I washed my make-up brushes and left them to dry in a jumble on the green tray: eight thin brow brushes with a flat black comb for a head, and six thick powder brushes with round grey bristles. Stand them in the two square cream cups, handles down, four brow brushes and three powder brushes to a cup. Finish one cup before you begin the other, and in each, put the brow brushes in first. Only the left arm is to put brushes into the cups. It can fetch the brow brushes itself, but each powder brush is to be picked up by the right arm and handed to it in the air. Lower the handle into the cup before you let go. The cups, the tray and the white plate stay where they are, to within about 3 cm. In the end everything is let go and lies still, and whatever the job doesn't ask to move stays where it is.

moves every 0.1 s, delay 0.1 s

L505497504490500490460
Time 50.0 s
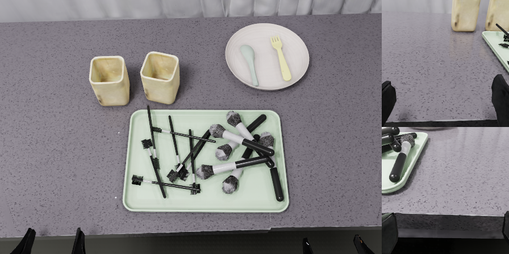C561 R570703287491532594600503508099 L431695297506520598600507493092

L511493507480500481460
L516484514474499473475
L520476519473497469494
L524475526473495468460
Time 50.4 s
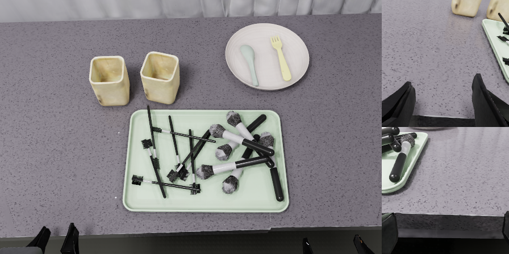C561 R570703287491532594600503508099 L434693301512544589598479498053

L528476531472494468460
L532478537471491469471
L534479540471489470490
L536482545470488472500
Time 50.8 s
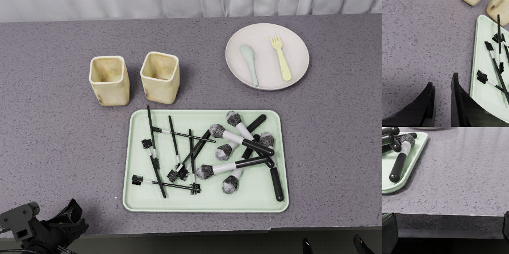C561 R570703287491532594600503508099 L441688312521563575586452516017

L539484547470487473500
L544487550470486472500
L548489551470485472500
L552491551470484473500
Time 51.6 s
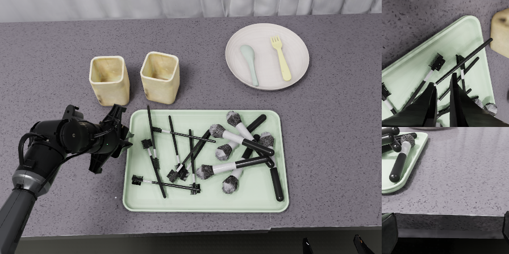C561 R570703287491532594600503508099 L468691352539584537537449577017

L545488521478489482500
L533485506485495487500
L525482496490499491500
L517478488495501493500
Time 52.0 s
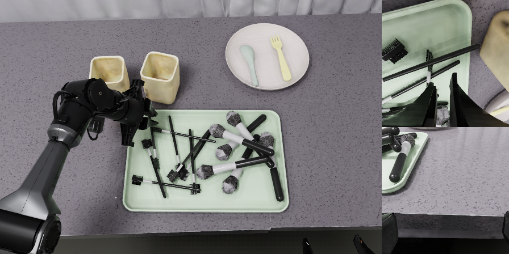C561 R570703287491532594600503508099 L477696362545585527520461590017

L513474484497503494500
L511472483499503495500
L511472483499504495500
L510472483499504495500
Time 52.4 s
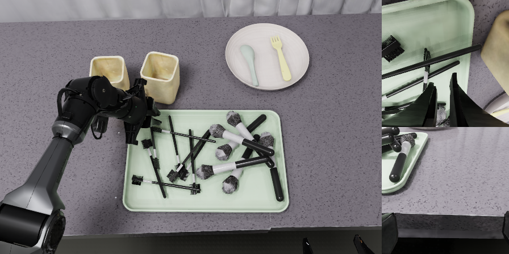C561 R570703287491532594600503508099 L478697362546585526519462591017

L510472483499504495500
L508475485499503496500
L506481489500502498500
L503490494
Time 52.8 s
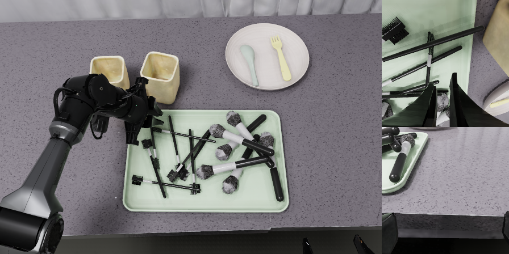C561 R570703287491532594600503508099 L480691358549584524520462590017

L501497497
hold
hold
hold
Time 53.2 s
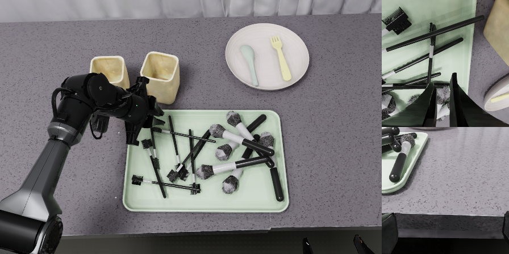C561 R570703287491532594600503508099 L480690358550584523521462590017

L503511498
L507520496499501500500
L509528500
L510531505
L509534507
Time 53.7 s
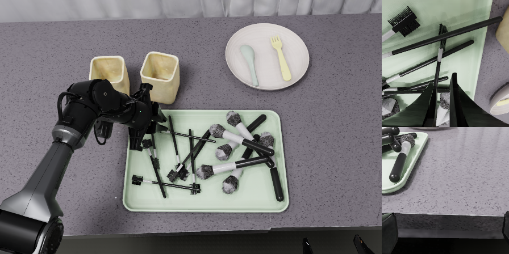C561 R570703287491532594600503508099 L483695356550584522521464591017

L509539507
L507535506
L505528505
L502518504
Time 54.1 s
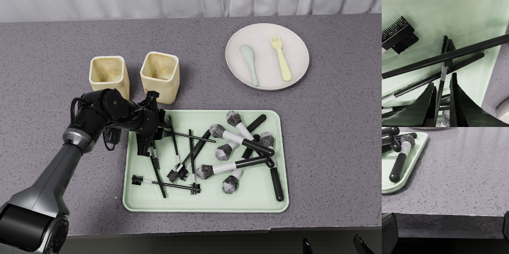C561 R570703287491532594600503508099 L485704357550584522521464591017

L501512503
L500509503
L500509502
L500508502
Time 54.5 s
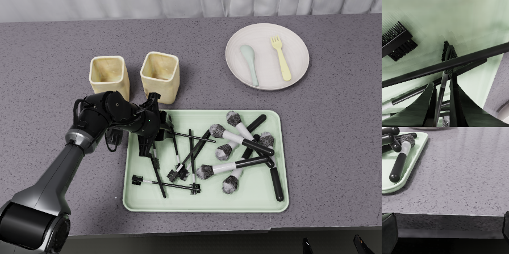C561 R570703287491532594600503508099 L485706358550583523521463591017

L500507501
L500504501
L500502500
L500501500500500500483
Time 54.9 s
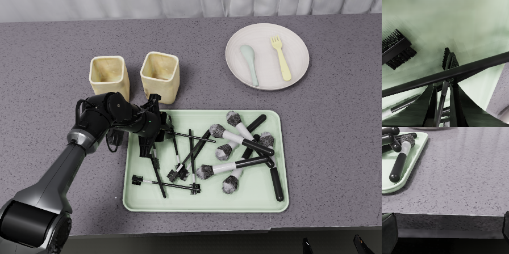C561 R570703287491532594600503508099 L485707358550584522521463591017

L500500500500500500483
hold
hold
hold
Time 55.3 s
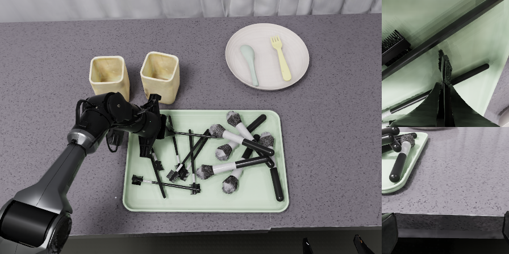C561 R570703287491532594600503508099 L485707358550584523521463591004

hold
hold
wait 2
L500494500
L500488500
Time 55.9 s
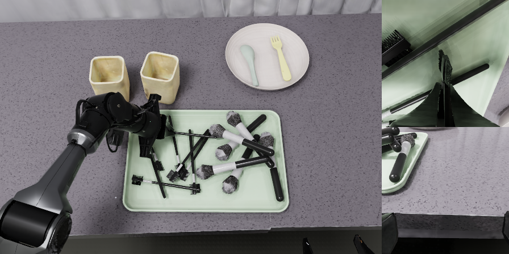C561 R570703287491532594600503508099 L485707358550584523521463591004

L500475499
L499464499
L490449503510504506496
L481438508520508512496
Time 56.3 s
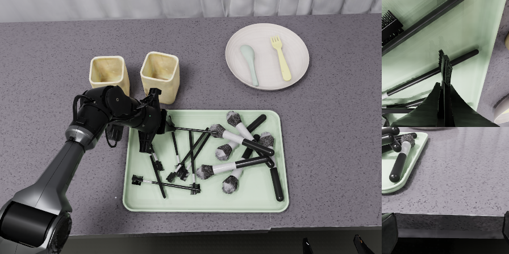C561 R570703287491532594600503508099 L486699359550584523522462590004

L474433513528510518496
L472433516532512521496
L472437519533512523496
L473439522533511524496
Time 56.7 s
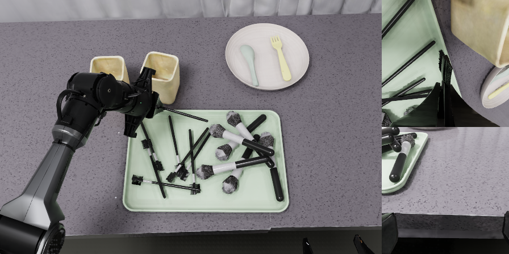C561 R570703287491532594600503508099 L479679364538582542542444571004

L474440524533511525496
L475439526533510526496
L478439528533510527496
L480439531534509528496
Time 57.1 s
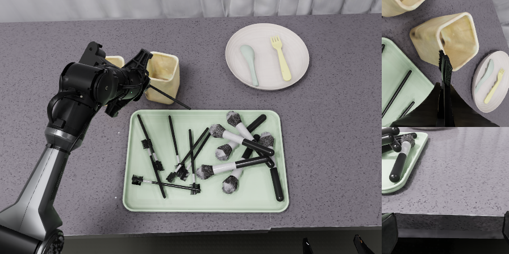C561 R570703287491532594600503508099 L473663371525575561566441546004

L485443534534509530496
L489448537533509531496
L495454539532509533496
L500457540532510533496
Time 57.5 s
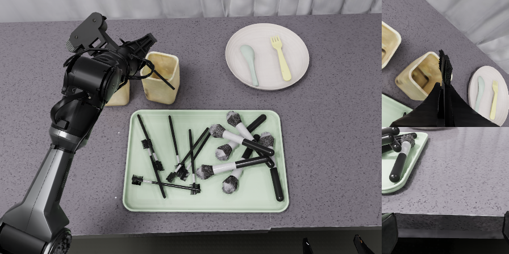C561 R570703287491532594600503508099 L472650380514562577586454521004

L509464541531510534496
L516469542530511535496
L518476536526510530496
L517479529523508526496
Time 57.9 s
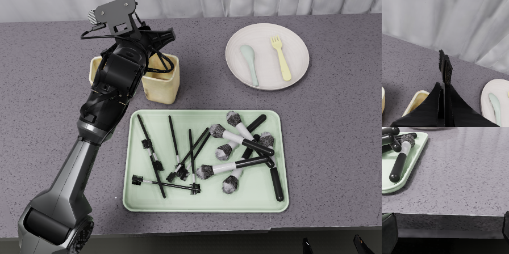C561 R570703287491532594600503508099 L479649391509549587599483500004

L511477520519506518496
L506473514517504513496
L499468509515502508496
L495465506514501505496
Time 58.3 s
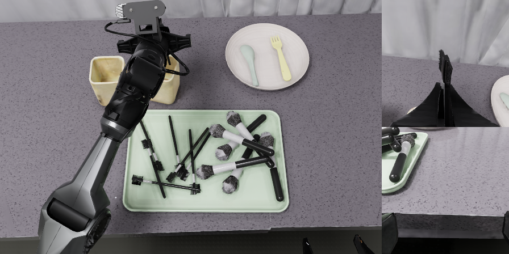C561 R570703287491532594600503508099 L484653396508546589600496493004

L494464504514500503496
L493464503513500503496
L493464503513500503496
L493464502513500503496
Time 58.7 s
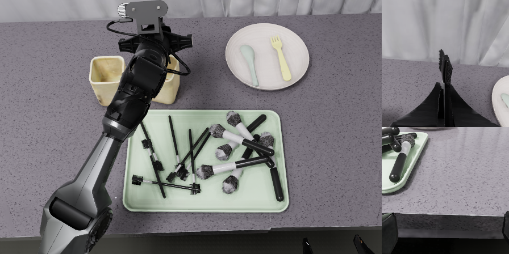C561 R570703287491532594600503508099 L484652397508544589600497492004

L494468502511500502496
L495475500508500501496
L496485499505499501496
L497493500
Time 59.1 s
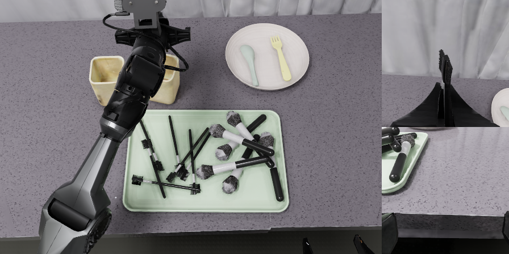C561 R570703287491532594600503508099 L483644397508536593600500492004

hold
L501504501
L501504500
L501504500
L501504500
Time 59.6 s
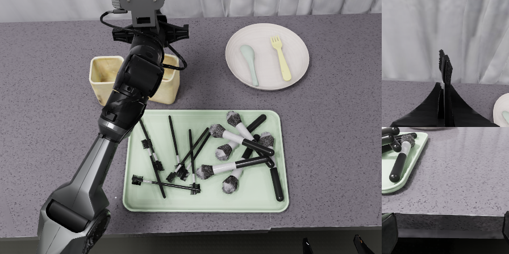C561 R570703287491532594600503508099 L483643397507535594600501492004

L501502500
hold
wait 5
L501516501497500501496
L502533502495500502496
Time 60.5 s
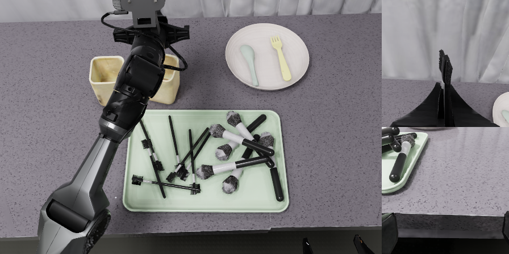C561 R570703287491532594600503508099 L483645397507536593600501492004

L503549503493500503496
L504554503493500502496
L504550502493500502496
L503546501494500502496
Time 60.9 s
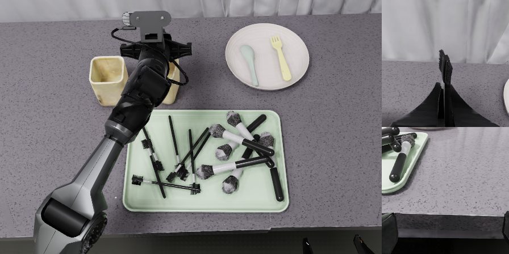C561 R570703287491532594600503508099 L484663398505544589600504492004

L502538500495500502496
L501535500495500501496
L501526500496500501496
L500520500496499501496
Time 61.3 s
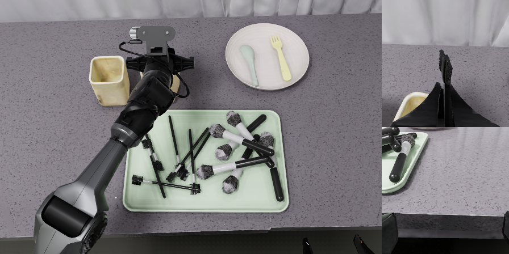C561 R570703287491532594600503508099 L485673398505548588600505491004

L498514500497499501496
L498511500
L498508499498499501518
L498508499498499501518
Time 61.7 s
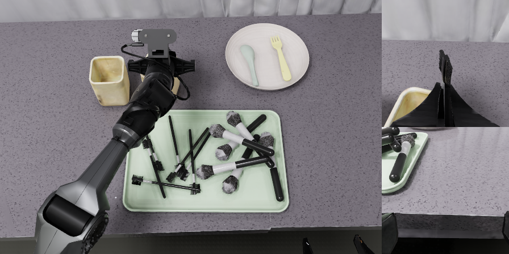C561 R570703287491532594600503508099 L485675398505549587600505491008

L497508499498499501512
L497508499
L498507500
L498504500
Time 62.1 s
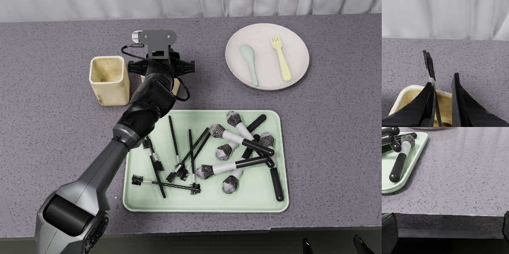C561 R570703287491532594600503508099 L485676398505550587599505491020

L498502495
L498499490
L498495482
L500486475
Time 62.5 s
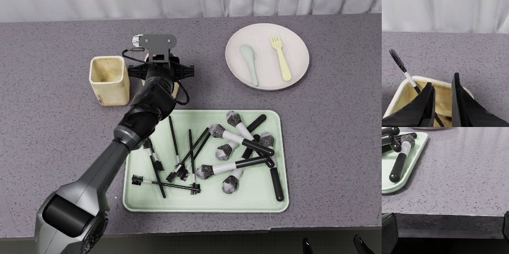C561 R570703287491532594600503508099 L484679395503552585599507492020

L502476457500503499500
L504470441497506500500
L509485433489513504500
L513504431481519508500
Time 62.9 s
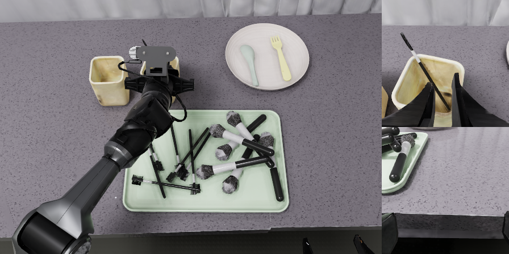C561 R570703287491532594600503508099 L486671379509554584599506486020

L515531432475523512493
L517548434472525514493
L519556434471527512500
L520559435471527510500
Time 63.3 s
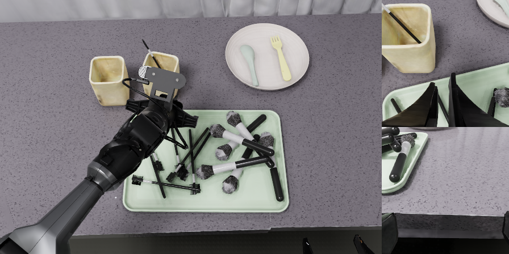C561 R570703287491532594600503508099 L492682358520576562590511458014

L516551445476522507500
L514543455480518504500
L510531470486511502500
L507523479490506500500
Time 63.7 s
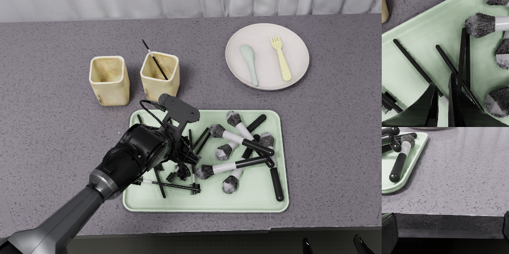C561 R570703287491532594600503508099 L496694344525588541578508437014

L505516486492503500500
L504512490494501499500
L505509492494500499500
L505509492494500499500
